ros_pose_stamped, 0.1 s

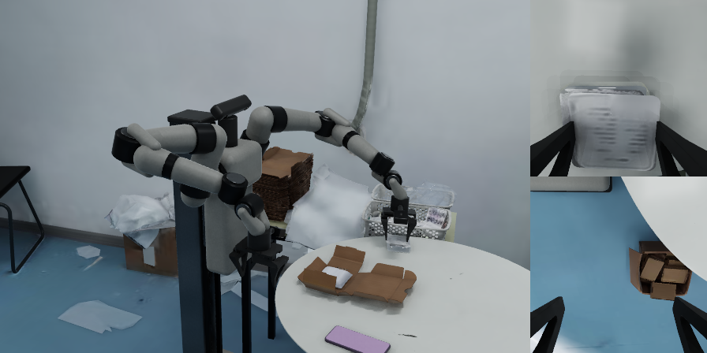R 318 -328 125, -4 3 -100, 100 1 -4, 89. L 510 241 36, 4 -16 -99, -95 -32 1, 63. Base. Camera 950 -1454 865, -45 83 -34, 88 48 0
right_pose: {position: {x: 0.3183, y: -0.3281, z: 0.1246}, orientation: {x: -0.703, y: -0.710, z: 0.004, w: 0.023}}
right_gripper: {position: 0.0889}
left_pose: {position: {x: 0.5102, y: 0.2414, z: 0.0356}, orientation: {x: 0.810, y: -0.580, z: 0.063, w: 0.053}}
left_gripper: {position: 0.0625}
base: {forward: 0.0000, left: 0.0000, turn_left: 0.000}

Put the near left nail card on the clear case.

right_pose: {position: {x: 0.3183, y: -0.3280, z: 0.1245}, orientation: {x: -0.703, y: -0.710, z: 0.004, w: 0.023}}
left_pose: {position: {x: 0.5126, y: 0.2453, z: 0.0379}, orientation: {x: 0.812, y: -0.578, z: 0.068, w: 0.045}}
left_gripper: {position: 0.0563}
base: {forward: 0.0000, left: 0.0000, turn_left: 0.001}
